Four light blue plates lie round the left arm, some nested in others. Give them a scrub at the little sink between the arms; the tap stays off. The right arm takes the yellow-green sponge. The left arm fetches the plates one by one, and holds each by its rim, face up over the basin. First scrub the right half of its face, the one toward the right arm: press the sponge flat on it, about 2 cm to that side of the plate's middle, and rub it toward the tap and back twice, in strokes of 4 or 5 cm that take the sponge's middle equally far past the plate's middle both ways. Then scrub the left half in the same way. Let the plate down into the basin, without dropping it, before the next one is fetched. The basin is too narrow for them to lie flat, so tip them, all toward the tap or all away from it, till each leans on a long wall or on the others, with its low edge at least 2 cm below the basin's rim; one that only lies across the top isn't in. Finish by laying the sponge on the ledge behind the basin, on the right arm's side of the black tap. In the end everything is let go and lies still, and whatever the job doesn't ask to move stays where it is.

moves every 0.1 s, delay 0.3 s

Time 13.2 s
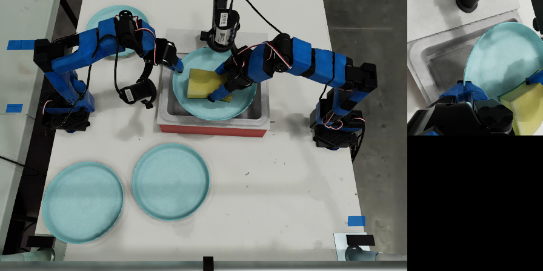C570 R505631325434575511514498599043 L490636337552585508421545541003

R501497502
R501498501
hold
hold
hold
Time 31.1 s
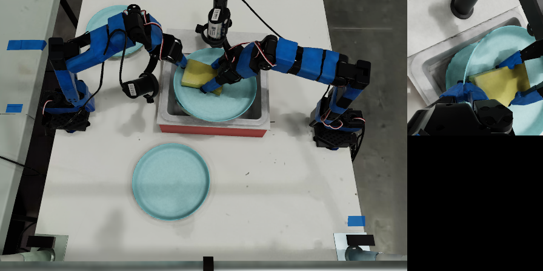C570 R502639332436575516525501597043 L492637339547588509422537551002

R504494494500498498500 L500500502
R505481504500502499500
R508472504
R511469503
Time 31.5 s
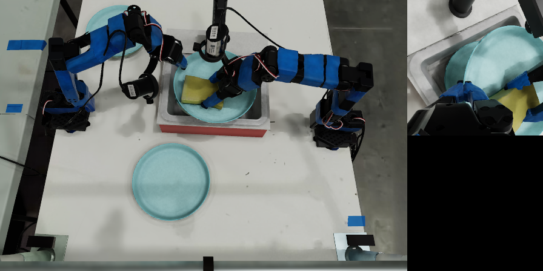C570 R502639325435575510517501599043 L492637339547588509422537551002

R508482502
R502492502
R501498502
R501498502
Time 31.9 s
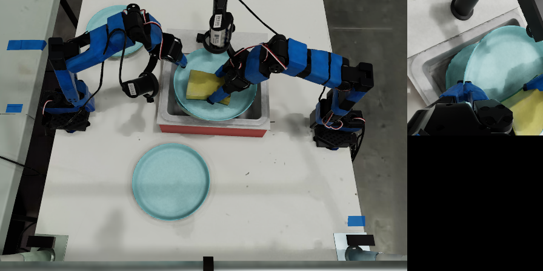C570 R505631325437577510517501599043 L492636340548587509422537550002

R502500503
R502500502
R501500502
hold
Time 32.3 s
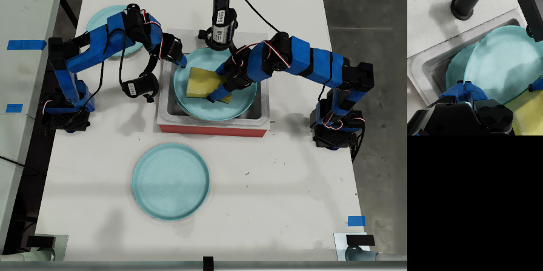C570 R505630325437577510517501599043 L492636340548587509422537550002

hold
hold
hold
R507499500500501499500 L498502494495494502499
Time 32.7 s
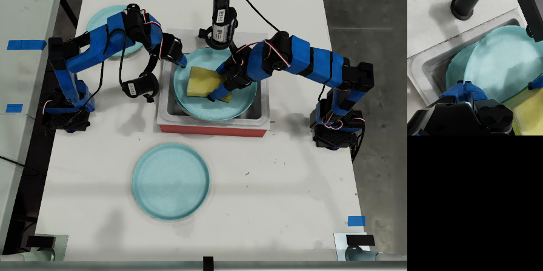C570 R506631325437577510517501598043 L492636340548587509422537550002

R514498500499501498500 L497503487490488504499
R520494499500501498500 L495505482486482505499
R524494499500501497500 L494508480484478507499
R527491499 L493510480483474509499
R530491499501501499500 L494510480483472509499
R531491499 L496510481485472508499
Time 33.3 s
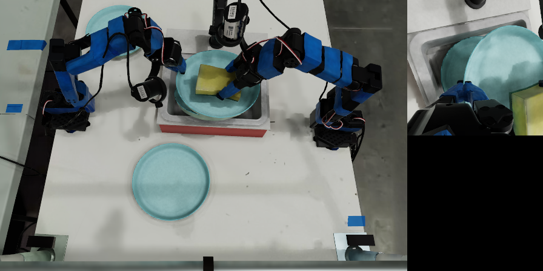C570 R513628325439578511519501598043 L491637334543590505411541519002

R530491499500502500500 L496510483487472508499
R528493499500502501500 L497512489490475508499
R526494499500502502500 L499513493492477507499
R522495498500502502500 L499513497496487506499
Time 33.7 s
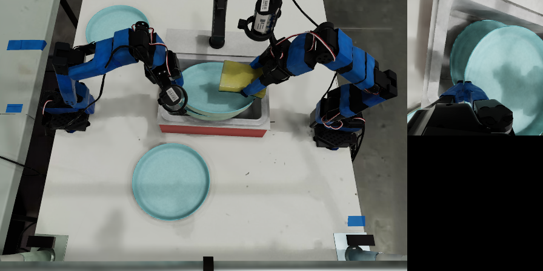C570 R524624325440579512521501598043 L489640328533594500408532476002

R517496499 L499512498499497506499
R509499499 L499508499500500505499
R503501500 L499505499500501503499
L499504499
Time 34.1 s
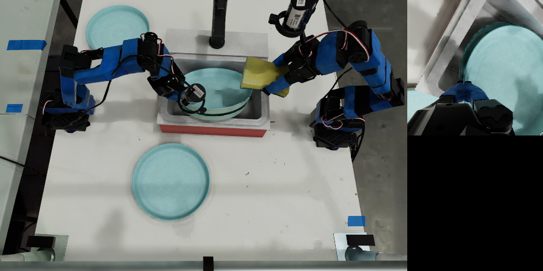C570 R534621324438577515524501597043 L489645326525597499416521450002

L498505499500500502499
L498504499500500502514
L499502499500501502511
L498502499500501502508
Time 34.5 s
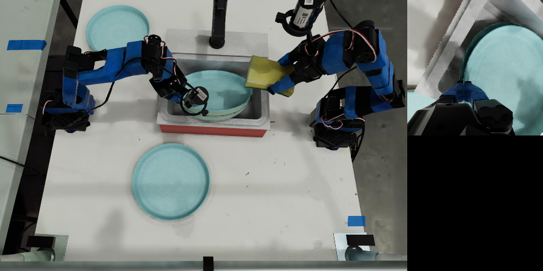C570 R535621324438577515525501597043 L489647325523597499416520450002

L498503499
L497504499
L498502499
L499502500
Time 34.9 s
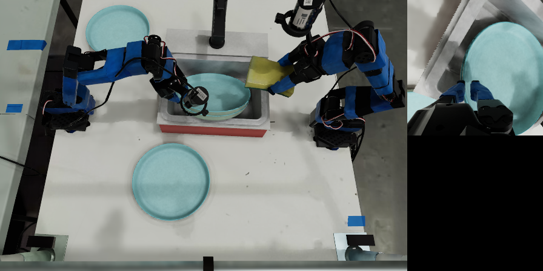C570 R535621324438577515525501597043 L489646325524597499416521450012

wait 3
L497497499
L494495499500500501500
L492488499500500498500
L492482500500500495500
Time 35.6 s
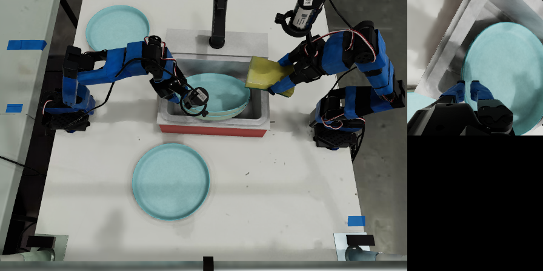C570 R535621324438577515525501597043 L489647325524597499415520451012

L490485496502508494500
L488491493504516495500
L484499489506524496509
L482502487507528496508
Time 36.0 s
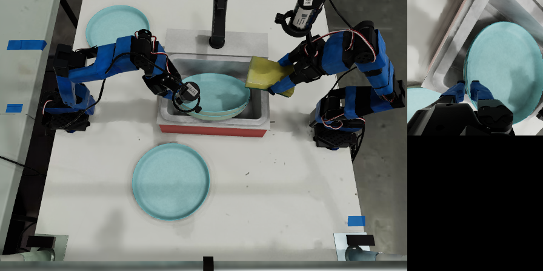C570 R535621324438577515525501597043 L485641325528596499414525454012

L479508484508532495512
L480511483509535492508
L480516482510537491511
L481518481510538490507
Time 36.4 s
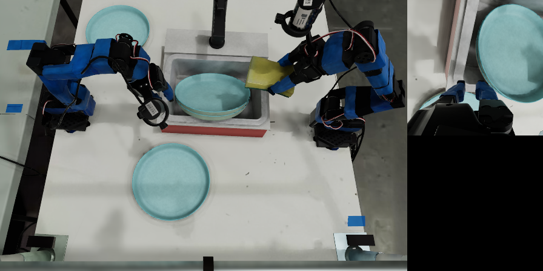C570 R535621324439577515525501597043 L479642319534594496406534495021

L484520481510537488507
L488521481510536486500
L492522483510533486500
L495521483510531486500
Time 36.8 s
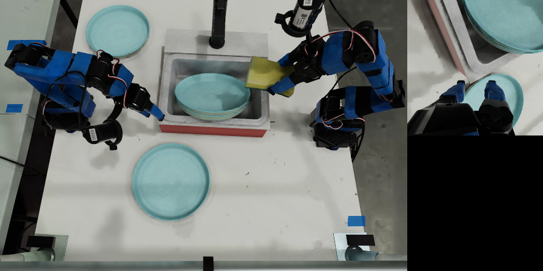C570 R535621324439577515525501597043 L472648312542590489421543543031

L497520486508524489500
L499520488506518492500
L505516491503510495500
L508513493501504499500
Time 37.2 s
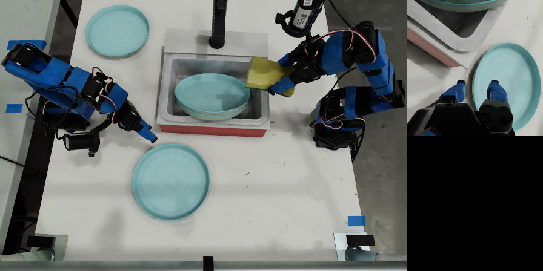C570 R535621324439577515525501597043 L470656304555580478464547581034

L507508495
L504504496
L503501497
L502499498
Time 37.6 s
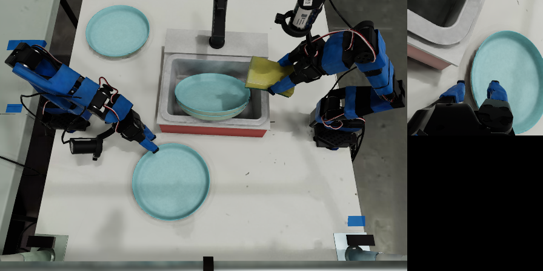C570 R535621324439577515525501597043 L472662302555580476473545585034

hold
L501499499
L501499499
L502499500
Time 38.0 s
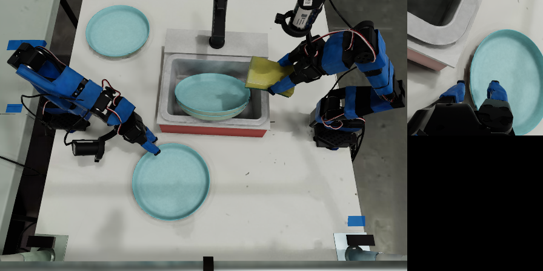C570 R535621324439577515525501597043 L472663301555580475473545585034

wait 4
L501503499
L503505498499499501500
L505507496499499501489
L507508495499500501489
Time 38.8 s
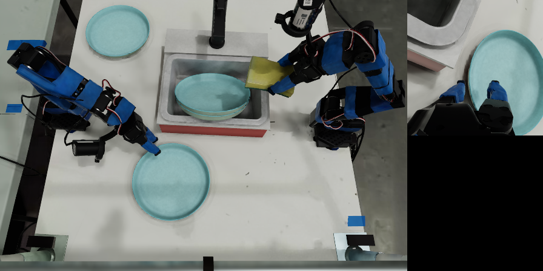C570 R535621324439577515525501597043 L472663301556579475474546585034

L505508495500500501486
L504507496500500501492
L503505497500500500494
L502503498
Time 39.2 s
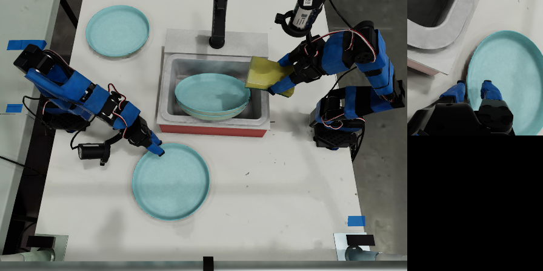C570 R535621324439577515525501597043 L475665299555579475473546585024

L500501499500500500482
L500500499500500500483
L500500499500500500492
hold
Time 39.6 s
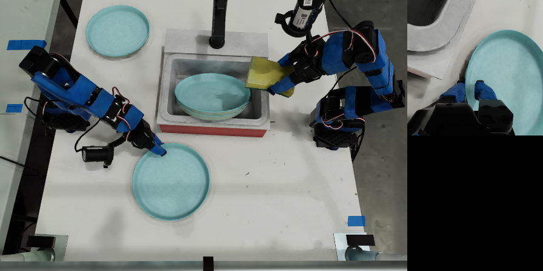C570 R535621324439577515525501597043 L476667298555580474473546585008

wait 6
L501496500
L501492500499500499498
L501486500
L500482500
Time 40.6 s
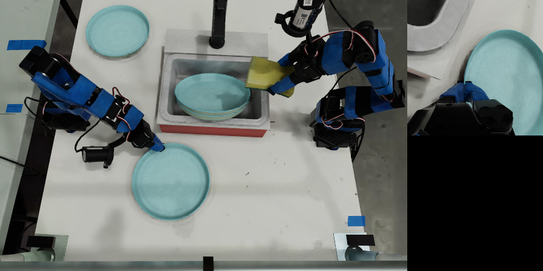C570 R535621324439577515525501597043 L476667298555580474474546585003

R493497498499500502500 L495469498493494500498
R487493498498500502500 L490459496487488501498
R481492498499498500500 L499450508490488496498
R477494498499497499500 L509445521496489491498
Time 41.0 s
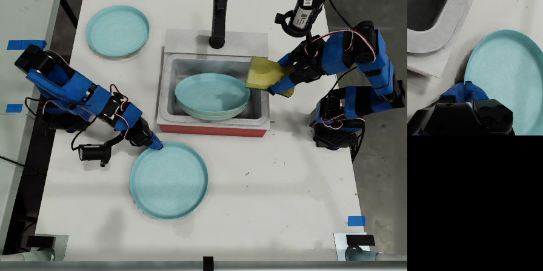C570 R535621324439577515525501597043 L474661298553581475468547583003

R474497497500495498500 L517446535501488488498
R473499497501494498500 L520449543505487488498
R474501497501495498500 L522463550506482495498
R475503496500496499500 L524475554505479501498
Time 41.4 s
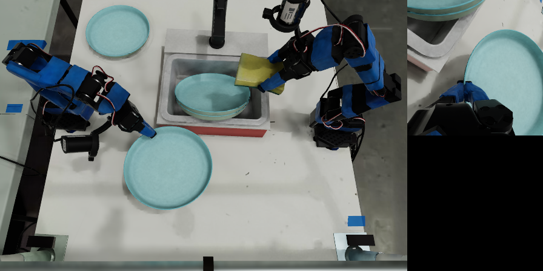C570 R528618324438577513522501597043 L475644302560576476460555574003

R478503496501496500500 L524490555504479505498
R481503497501496500500 L523497553502480506498
R489502498 L519504545501484506498
R496502498 L516506537500487504498
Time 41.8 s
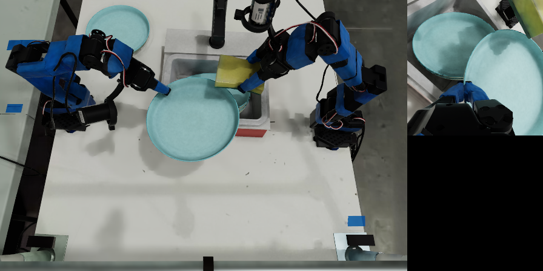C570 R519619324439578511518501598043 L484631322567574496446552566003

R499501498 L508505521500493503498
R499500498 L502500508
R498501498 L499498502
R498500498 L499498502
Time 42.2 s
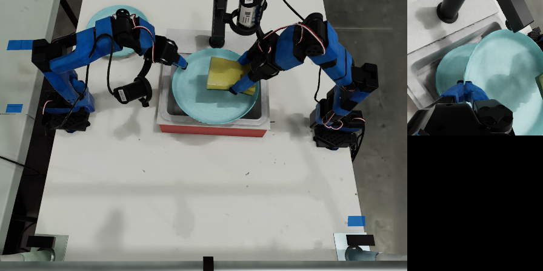C570 R516620323439579510516500599043 L492633338560579510430546554003

R498500498 L499498502
L499498502
L499498502
L499499502
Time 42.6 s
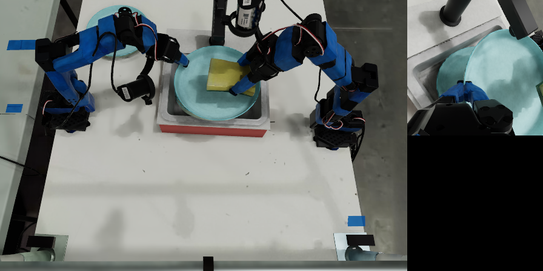C570 R515620323440579509516500599043 L493633338560580510429546553003

hold
hold
hold
R498513504499503499500
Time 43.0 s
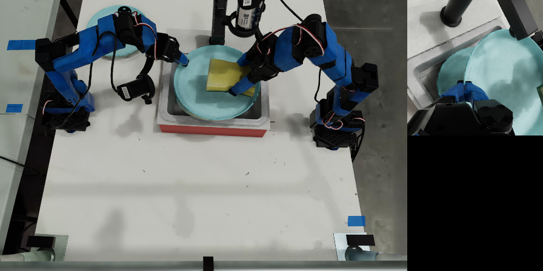C570 R515620323439579509515500599043 L492633339559580511429546553003

R496527507498505497500
R501535506498504495500
R503534503499502497500
R503523502
R502513502
R502513502
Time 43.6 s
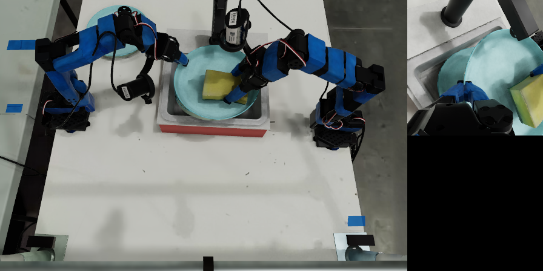C570 R514632324444582509516500599043 L492633339559580511429546553003

R504511514499507498500
R504505526499512498500
R505504534499515498500
R504505536500515498500 L501499498
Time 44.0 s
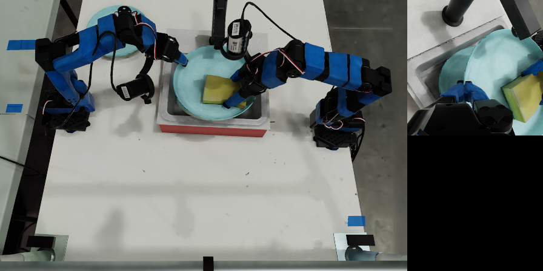C570 R514636324440580510517500599043 L492633339558580511428545553003

R501505508499504497500
R500504480498493497500
R499503481499493499500
R500503478499491499500
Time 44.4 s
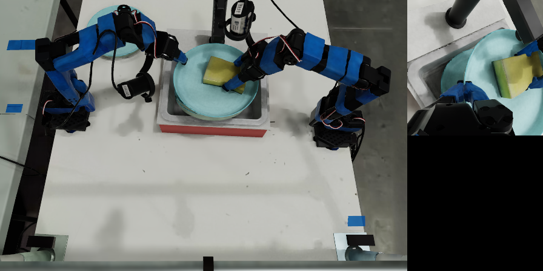C570 R515636334443580519532500595043 L492633340558581512427545552003

R500503472499489498500 L500500502
R502504493499498498500 L500500502
R504504522499510498500 L500500502
R504504521499510497500
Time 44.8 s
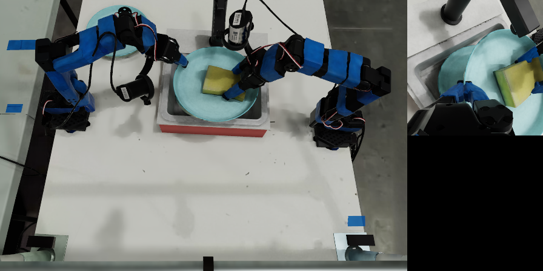C570 R514636327441579513521500598043 L492633338558581510429545554003

R504504524499510498500
R503504531500512498500 L500500497
R502504509499504498500 L500500498
R500505480498493497500
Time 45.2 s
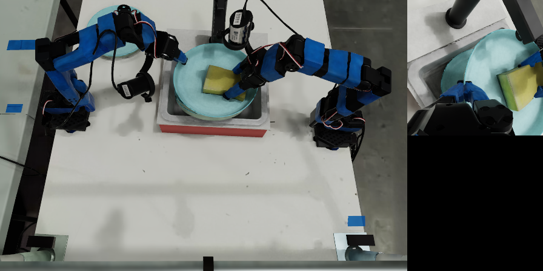C570 R515636330442580515525500597043 L492633340558581512427545552003

R500504480499493498500
R500503477499491498500 L500500502
R500503471499488498500 L500499502
R493498481499492498500 L499499502
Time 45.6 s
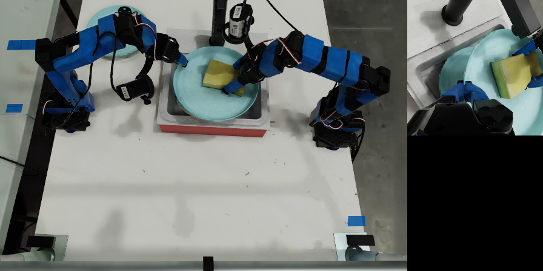C570 R514636330442580515526500597043 L492633338558581510429545554003

R488494498499499498500 L499500502
R478497503
R473502501499499499500
R483509500
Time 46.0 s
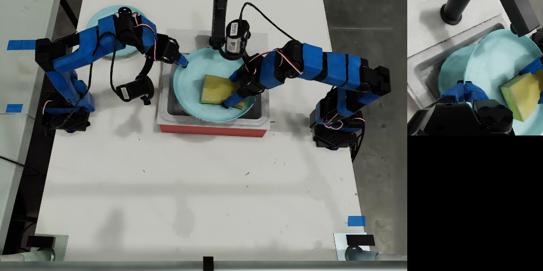C570 R512635324441580510516500599043 L492633338558580510429545554003

R494512499
R500508513499505498500
R503506528499511498500
R504506536500513498500
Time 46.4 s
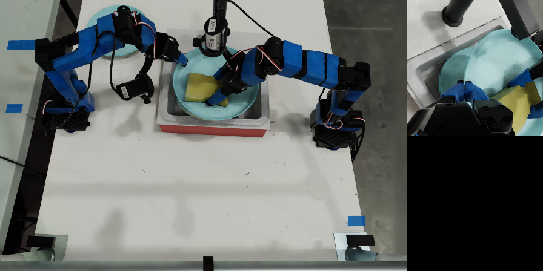C570 R504635324440580509516501599043 L492633339559580511428545553003

R504506539500513497500
R501506509500503497500 L501499498
R499505481499493497500
R500505480499493497500
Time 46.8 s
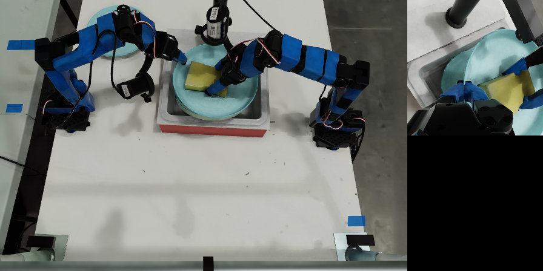C570 R505636333441579516526501596043 L492633340558581512427545552003

R500504476499492498500
R500504470499491498500 L500499502
R502504492499498498500
R504505522499509498500
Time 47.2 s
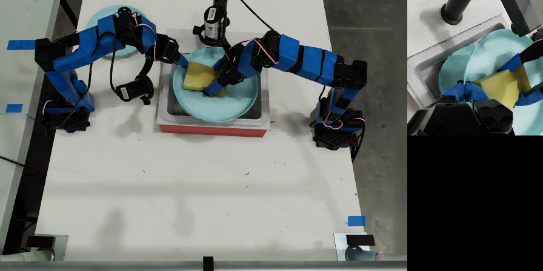C570 R504636330441579513523501597043 L492634338558581510429545554003

R504504522499509498500
R504504526500509498500
R504505532500510497500 L500500498
R502505510500503497500 L500500498
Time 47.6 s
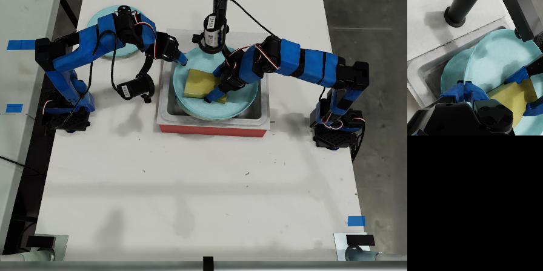C570 R504636329441580513522501597043 L492634340558581512427545552003

R499505480499493498500 L500500498
R499504480499493498500
R500504476499492498500 L500500502
R500505471499491498500 L500500503
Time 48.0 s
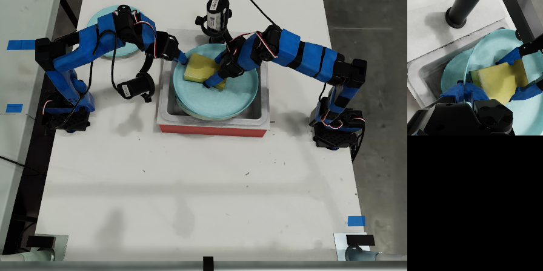C570 R504636335441579517529501596043 L492633339558581511428545553003

R501505477499493497500 L499500502
R503494493499498498500 L499500502
R504483504500502499500 L500500502
R507474505
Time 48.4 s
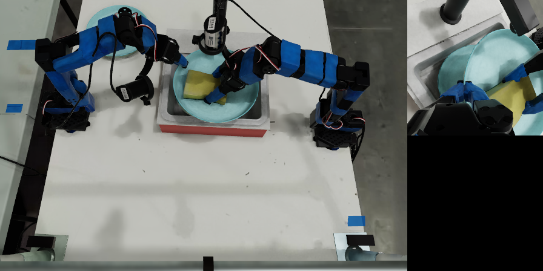C570 R504636324439579509515501599043 L492634338558581510429545554003

R510470504500502501500 L500502498
R507482503 L500502499
R502494503 L500502499
R501501502 L500502499
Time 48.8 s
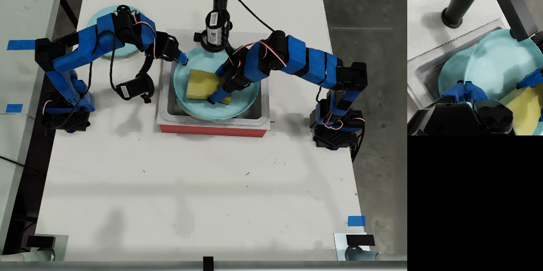C570 R506629324441580509515501599043 L492633339559580511429546553003

R501500502
R501500502
R501500503
R500500502
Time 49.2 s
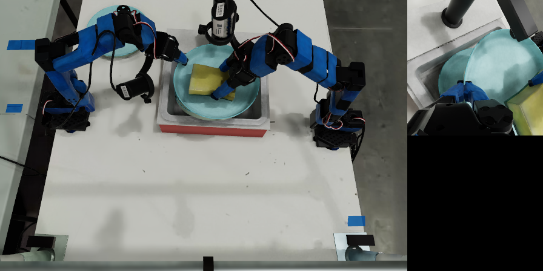C570 R507627324440580509516501599043 L492633339559580511429546553003

hold
hold
hold
hold
R507497500500500499500 L498502494493494502498
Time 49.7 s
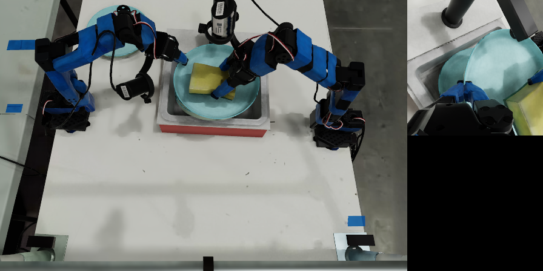C570 R507626324441580509516501599043 L492633339559580511429546553003

R514495500500500498500 L497504488487488504498
R519493500 L495506485482482506498
R523491500500501499500 L495505484480478507498
R527491500 L495505484480475509498
R529491500500502500500 L495507483480473509498
R530491499 L496509485483473509498
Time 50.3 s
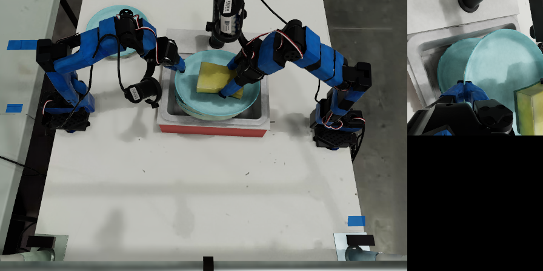C570 R512625325443582510518501598043 L491635335552585507417549525003

R530492499501502502500 L497510486486475510498
R528493500501502503500 L498513492490479511498
R526493500501502503500 L499516496493483511498
R519493500501502505500 L499514499497491508498
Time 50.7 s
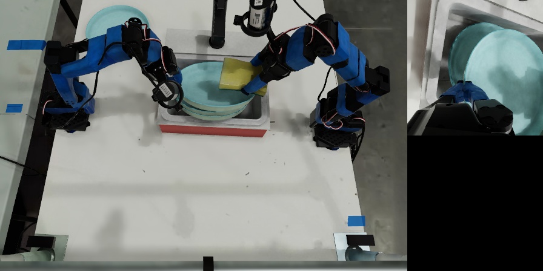C570 R524622324444582511521501598043 L489638329538592501410537477003

R514494500501502506500 L500510499499498505498
R507497500501501504500 L500506499
R503499500 L500503499
L499504499500500502498
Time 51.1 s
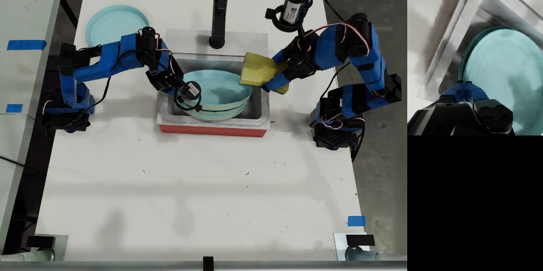C570 R533618324439578515524500597043 L488644328525597500413523456003

L500503499
L500502499500500501514
L500502499500500501511
L500502499500500501508
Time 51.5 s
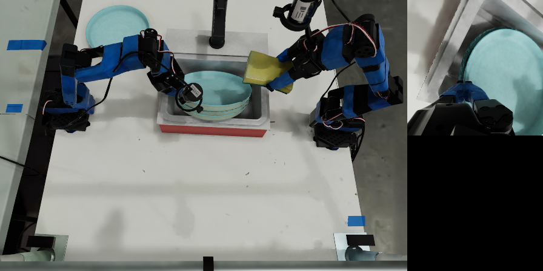C570 R533618324439577515524500597043 L488645328525597500413522456003

hold
hold
hold
hold
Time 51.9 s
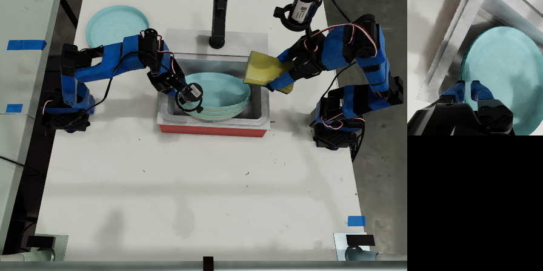C570 R534618324439577515524500597043 L488645328525597500413522456012

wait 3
L497497499
L494495500500500501500
L493489499500501498500
L491483500500500495500
L482485509501501497500
L474491519503502500500
L463499529504500503508
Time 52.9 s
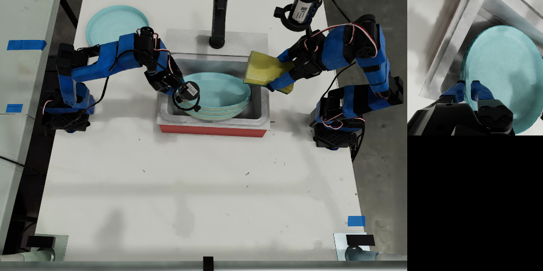C570 R534618324439577515524500597043 L487641328529596500414526456012

L456504533505499504508
L449510536505497503512
L445514539507495502508
L443518540509490500510
